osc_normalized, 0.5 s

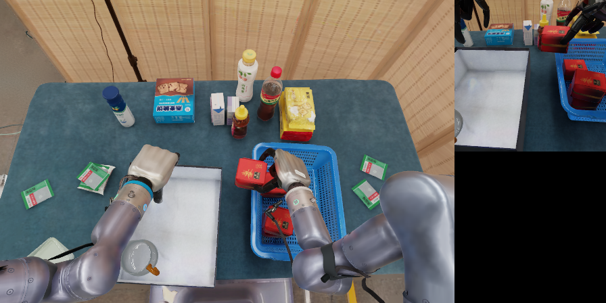R 420 -148 184, 24 74 -63, 95 -31 0, 69, tips -23 80 127, -36 138 136, -34 80 85, -48 80 71, -62 79 58. L 417 89 213, -5 -3 -100, 91 -41 -3, 87, tips -5 73 137, 7 147 142, 19 78 94, 34 77 79, 51 79 68. Camera 199 -22 831, 41 -7 -91, -12 -99 2

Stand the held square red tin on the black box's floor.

[0.030, 0.414, -0.011, -0.001, -0.002, 0.085, 0.54, 0.000, 0.000, 0.000, 0.000, 0.000, 0.000, 0.000, 0.000, 0.000, 0.000, 0.000, 0.000, 0.000, 0.000, 0.000, 0.155, -0.344, 0.023, 0.065, -0.047, 0.210, -0.68, 0.000, 0.000, 0.000, 0.000, 0.000, 0.000, 0.000, 0.000, 0.000, 0.000, 0.000, 0.000, 0.000, 0.000, 0.000]
